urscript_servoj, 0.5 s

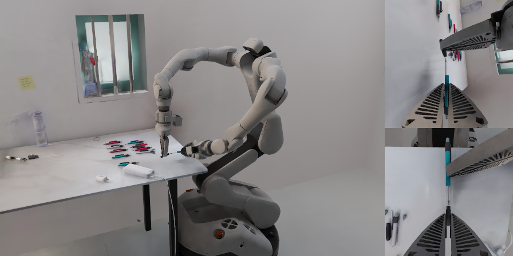R joints 28 1 -124 -53 4 44 58, 529 44 49, 3 1 -100, -8 100 0, 9. L joints -26 68 151 -112 -134 3 -31, 422 46 46, 33 -86 -39, -3 -42 91, 9. Camera 975 1682 810, -32 -88 -34, -94 35 0
servoj([0.4826, 0.0185, -2.1596, -0.9170, 0.0730, 0.7620, 1.0155]) # right
rq_move(236) # right
servoj([-0.4469, 1.1840, 2.6432, -1.9476, -2.3443, 0.0608, -0.5344]) # left
rq_move(236) # left

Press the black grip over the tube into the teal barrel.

rq_move(255) # right
servoj([-0.4429, 1.1699, 2.6307, -1.9285, -2.3578, 0.0737, -0.5386]) # left
rq_move(255) # left
